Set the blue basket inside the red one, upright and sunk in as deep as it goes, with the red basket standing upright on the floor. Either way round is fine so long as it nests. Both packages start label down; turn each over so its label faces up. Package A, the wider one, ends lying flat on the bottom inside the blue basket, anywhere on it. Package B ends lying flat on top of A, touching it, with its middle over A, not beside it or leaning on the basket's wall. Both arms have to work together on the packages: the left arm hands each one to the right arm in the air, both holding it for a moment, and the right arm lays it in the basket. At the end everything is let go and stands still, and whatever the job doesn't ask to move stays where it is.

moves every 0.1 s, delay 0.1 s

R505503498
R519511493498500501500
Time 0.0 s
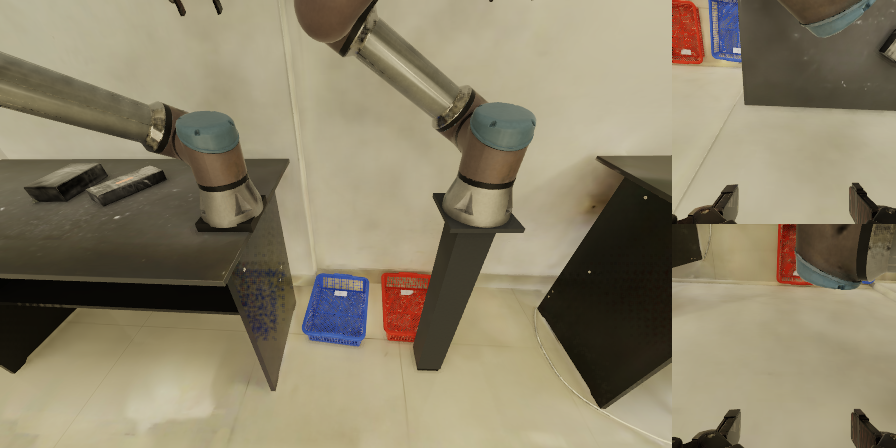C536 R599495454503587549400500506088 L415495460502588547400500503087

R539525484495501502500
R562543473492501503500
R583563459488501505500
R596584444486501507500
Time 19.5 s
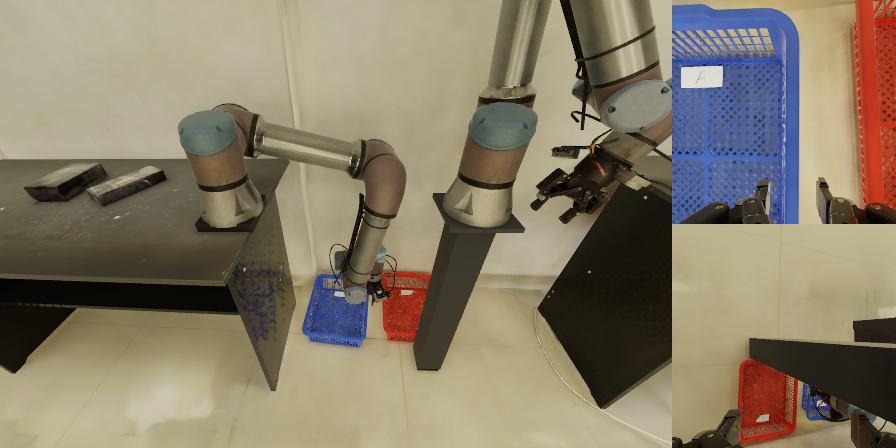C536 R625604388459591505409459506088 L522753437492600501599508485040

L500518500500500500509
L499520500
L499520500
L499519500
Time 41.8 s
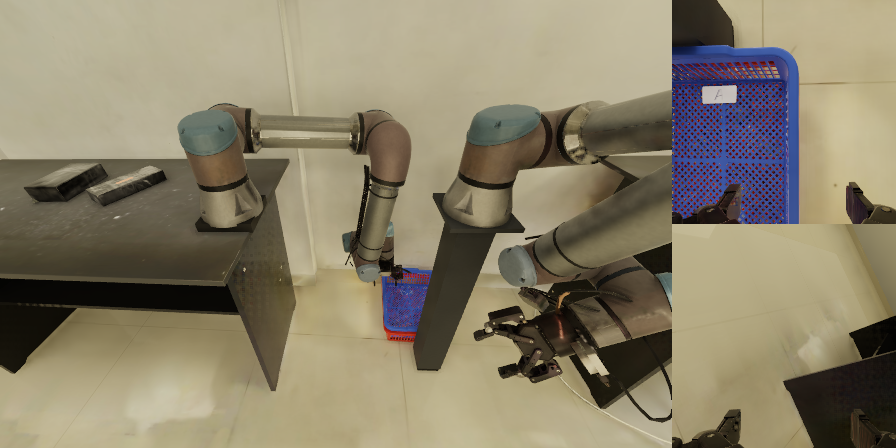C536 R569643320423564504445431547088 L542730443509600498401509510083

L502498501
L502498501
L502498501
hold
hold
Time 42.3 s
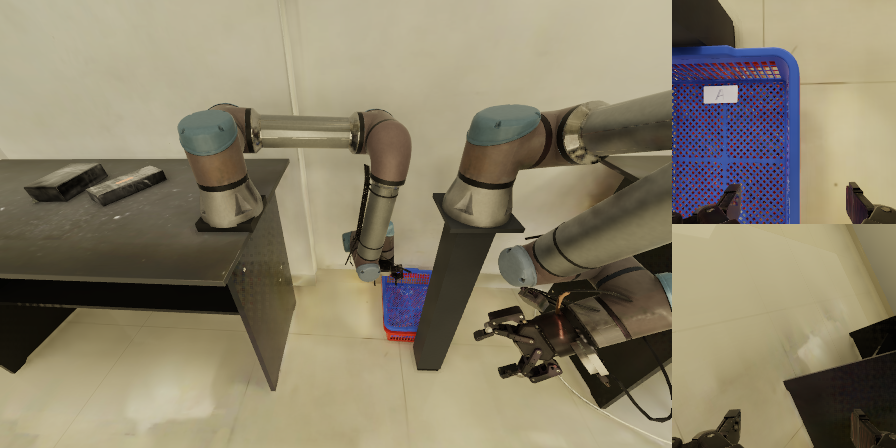C536 R569643320423564504445431547088 L542730443509600498401509510083

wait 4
L500499500
L502492502
L506482504500501502500
L509468507500503503500
L512454510499504505500
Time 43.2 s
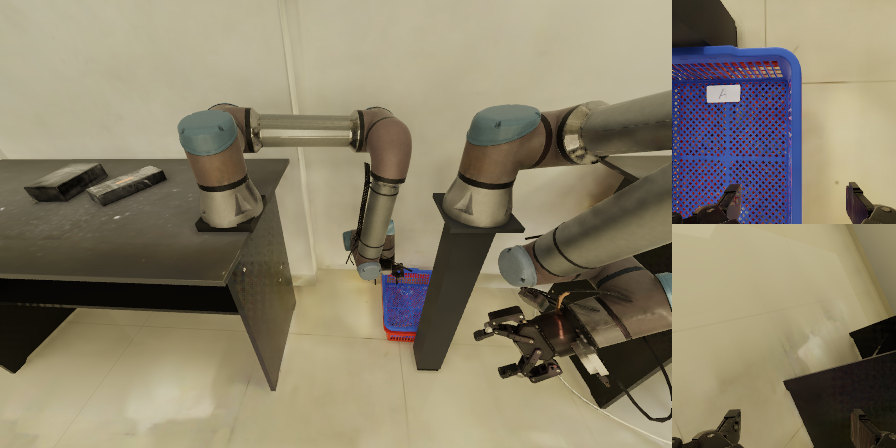C536 R569643320423564504445431547088 L543727444509600498401509510083

L513439513499505507500
L512424515498506508500
L508410517497507509500
L502397518497508510500
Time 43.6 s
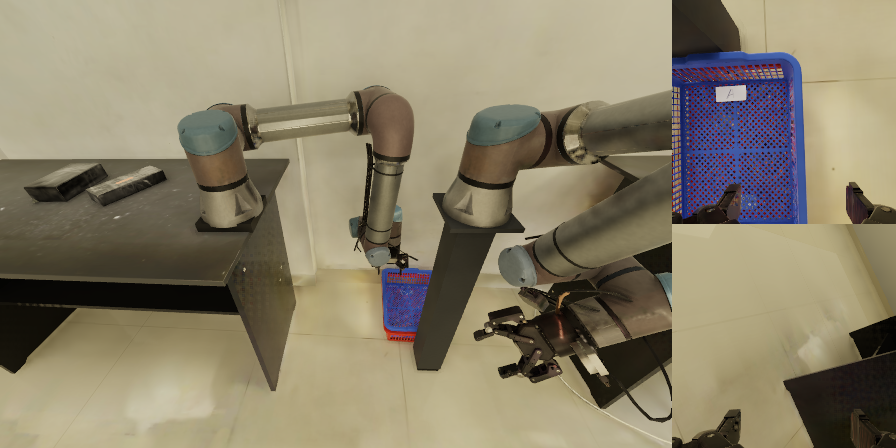C536 R569643320423564504445431547088 L547712447503600497401503515083

L493385518496509510500
L482376517495510511500
L470368516494510512500
L473397511495508509500
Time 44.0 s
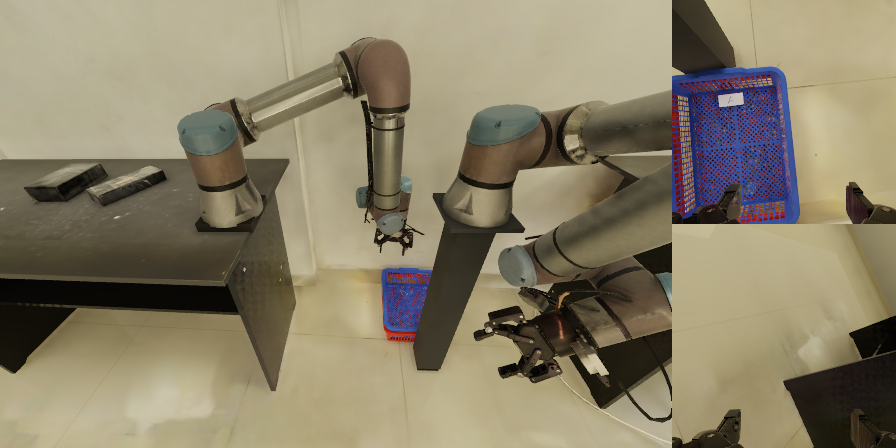C536 R569643320423564504445431547088 L545684452494600494403496522083

L462394509494508509500
L451390505494508509500
L436380502493509510500
L445404500494507508500
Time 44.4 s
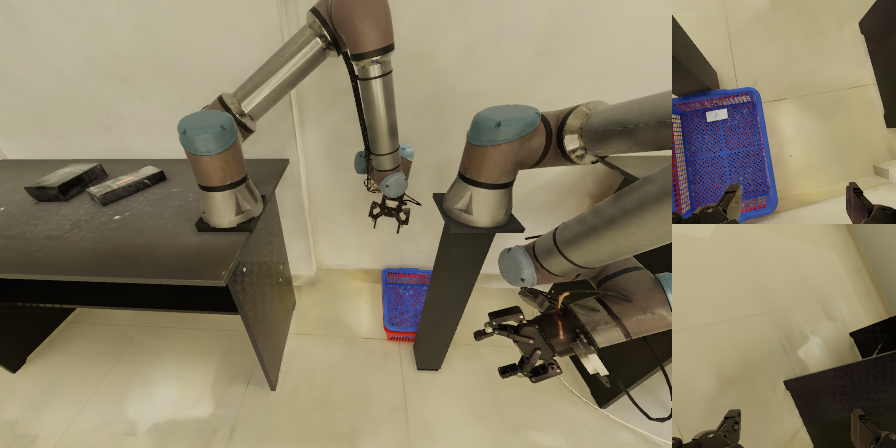C536 R569643320423564504445431547088 L536657454486598490405489529083

L434401497493508509500
L423401492492508509500
L436422493493507507500
L423418488492507508500
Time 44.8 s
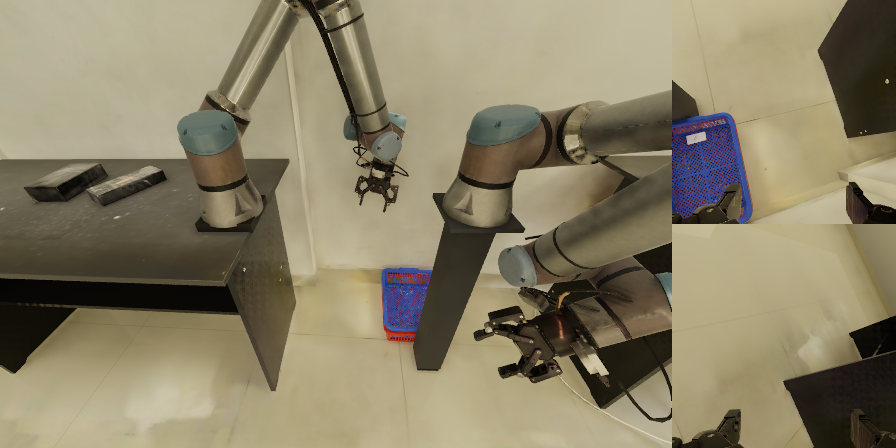C536 R569643320423564504445431547088 L520633453478596485408484536083

L413417484491507508500
L399414478490508509500
L418433481492506507500
L412436477491506507500
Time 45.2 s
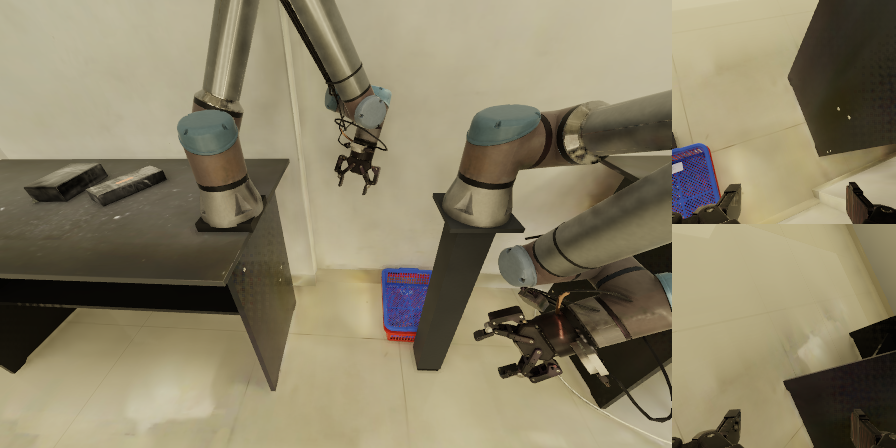C536 R569643320423564504445431547088 L497612449470593479412481543083

L409441474491506507500
L402443470490507507500
L398447466490507507500
L400454465490506506500
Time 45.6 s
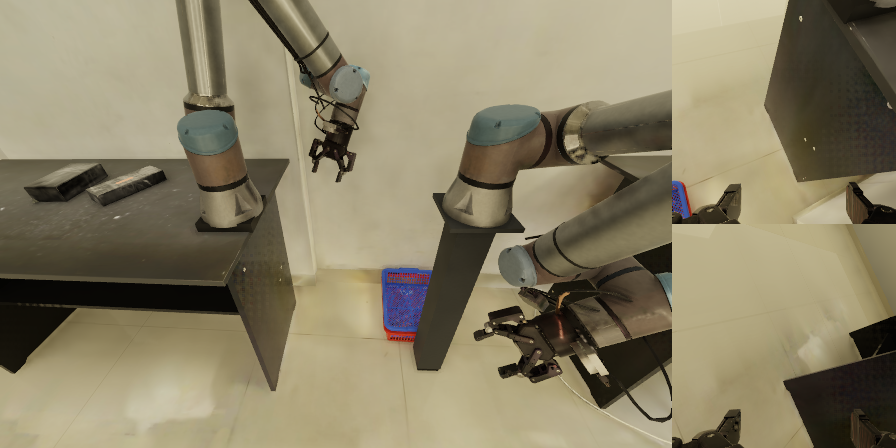C536 R569643320423564504445431547088 L478599443464590475415480549083

L407462466490505505500
L418471468491505505500
L431478472492504504500
L445484476494503503500
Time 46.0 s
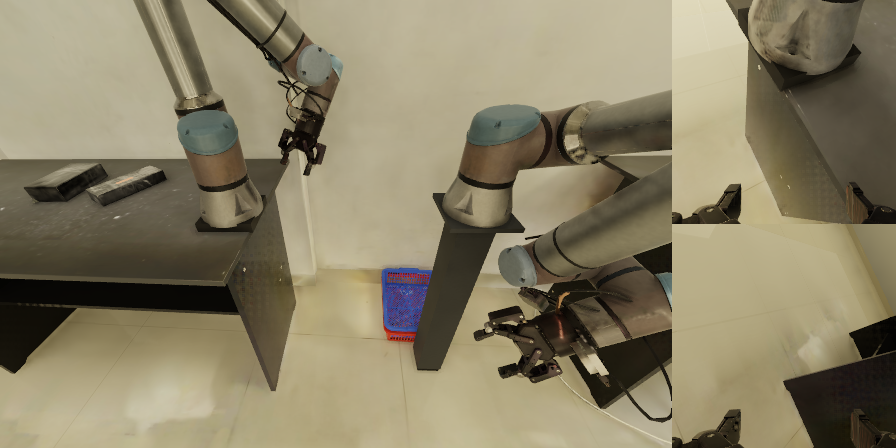C536 R569643320423564504445431547088 L456590435459586470418481554083

L460489482495502502500
L475494488497501501500
L485497493
L492498496
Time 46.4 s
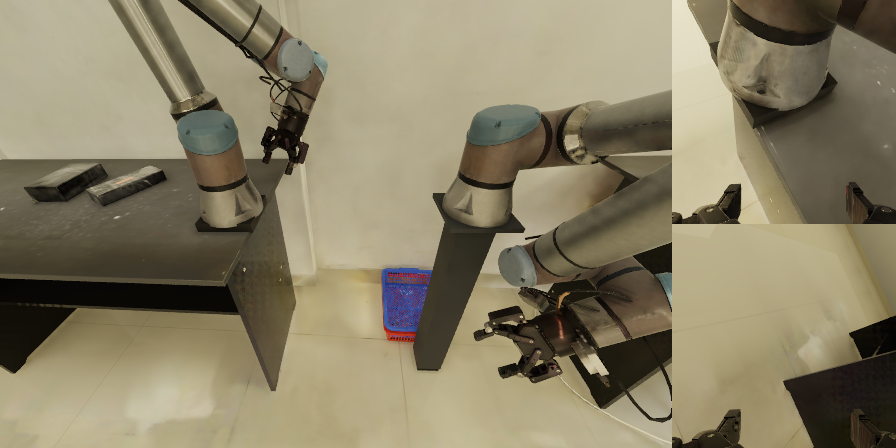C536 R569643320423564504445431547088 L447588431458584467419481556083

L496499498
L498500499
hold
L497500502
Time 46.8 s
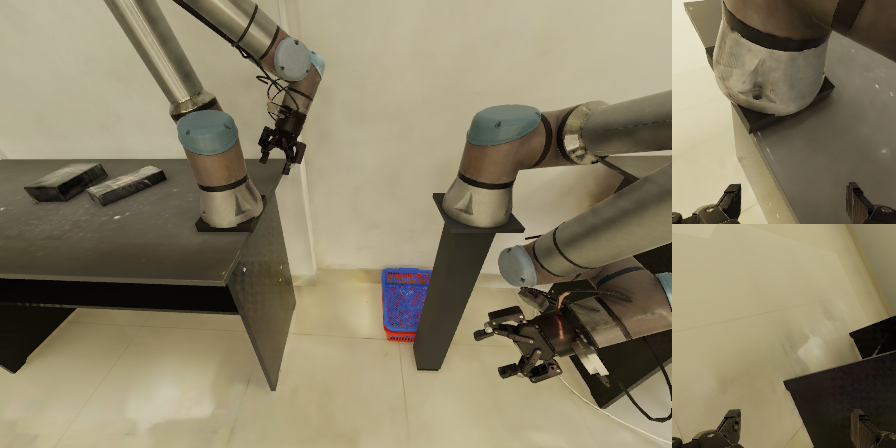C536 R569643320423564504445431547088 L446588431458584467419482556083

L492500507501499500500
L482499516503497499500
L469499525506494498500
L454498533509492497500
L438496539511489497500
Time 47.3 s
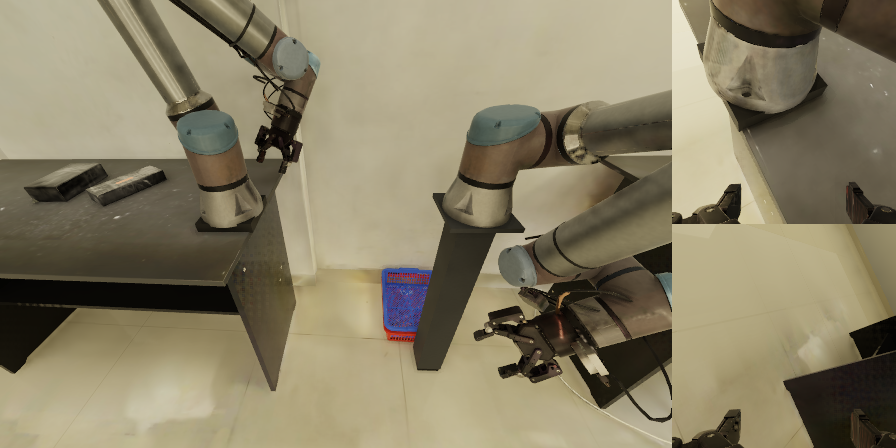C536 R569643320423564504445431547088 L441587435459586468417481553083

L423495540513487498500
L407493537515485500500
L394490530516484502500
L383488519516482504500
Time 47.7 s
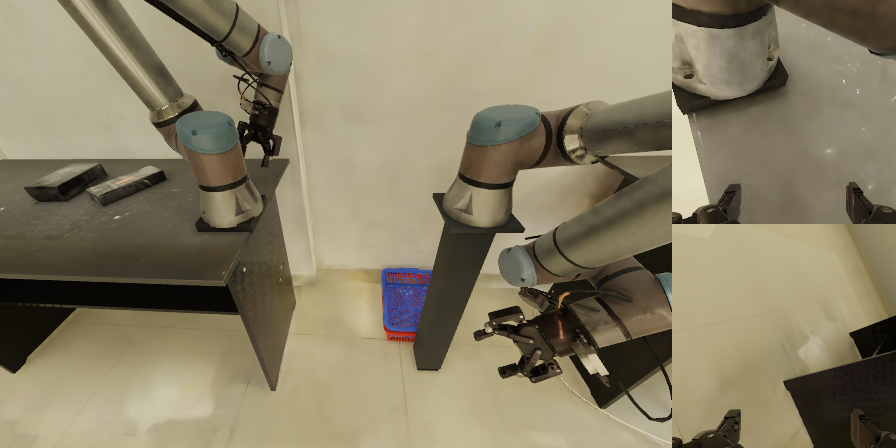C536 R569643320423564504445431547088 L422586444464589473412477541083

L376485505516481507500
L373482490515480509500
L375480475514480512500
L381479462512481513500
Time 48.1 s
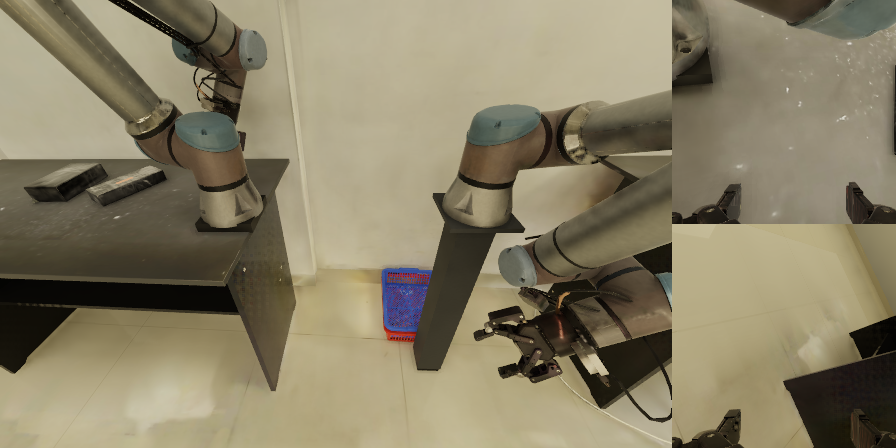C536 R569643320423564504445431547088 L393583446463591480408468523083

L391478451509481514500
L405479446507483513500
L420480445505484512500
L438483451504487510500
